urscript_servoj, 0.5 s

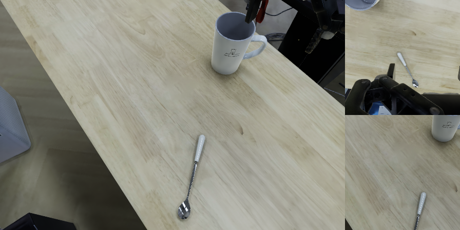R joints -1 2 -3 -139 10 145 -19, 508 -29 263, 8 9 -99, -12 99 8, 88. Camera 791 70 535, -30 -34 -89, -75 66 0
servoj([-0.0250, 0.0300, -0.0601, -2.4200, 0.1736, 2.5313, -0.3388])
rq_move(1)

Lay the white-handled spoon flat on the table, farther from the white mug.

servoj([-0.0278, 0.0503, -0.0641, -2.4008, 0.1736, 2.5331, -0.3494])
rq_move(11)
